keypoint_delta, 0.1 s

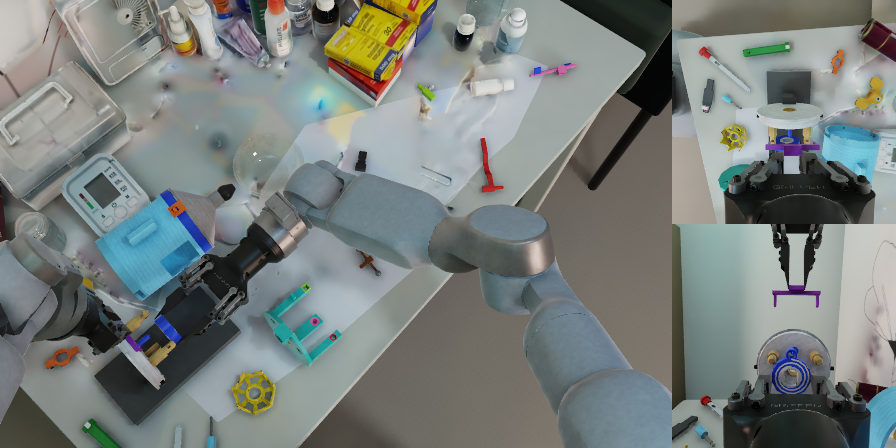R -237 1156 274, -72 1 -70, -70 0 72, 46. L -276 1033 246, 13 98 12, -68 0 73, 22. Camera 1280, 0 94 35, 100 0 0

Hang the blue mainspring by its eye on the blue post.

R490502493467500534530501468 L500500500514500485485500516
